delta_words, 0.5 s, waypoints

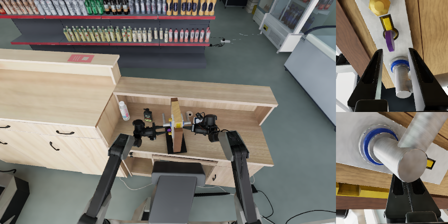R 100 807 563, -91 26 33, 39 81 44, 0. L -24 836 566, 99 0 12, -11 -24 96, 28. Camera 1013, 0 76 65, 100 0 0

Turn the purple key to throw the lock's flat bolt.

R tipaway 0 L right 17 down 1 tipnear 1 close 1
